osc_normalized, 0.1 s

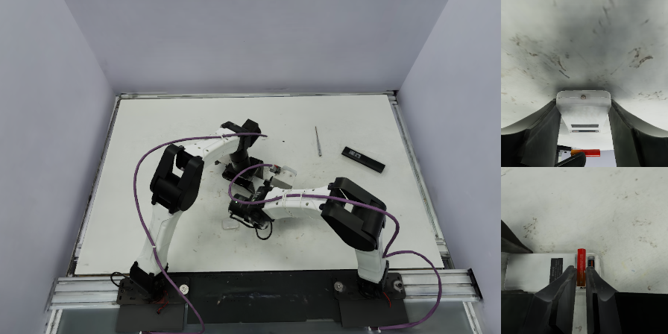R 282 -70 65, 81 -43 -41, -50 -87 -7, 9. L 339 9 15, -7 -13 -99, 86 -50 0, 54. Camera -170 19 950, 52 0 -85, -2 -100 -2

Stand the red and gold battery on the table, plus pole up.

[0.000, 0.000, 0.000, 0.000, 0.000, 0.000, 0.95, -0.001, 0.002, 0.000, 0.000, 0.000, 0.000, 0.22]
